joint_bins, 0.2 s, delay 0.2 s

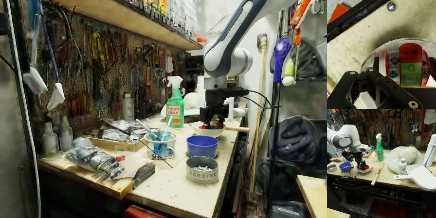R joints -14 9 -15 -134 2 144 1, 448 -255 39, -1 -1 -100, 54 84 -1, 73. Camera 316 479 253, 44 -88 -17, -90 -44 -2

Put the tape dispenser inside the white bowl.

128 128 128 127 128 128 128 210
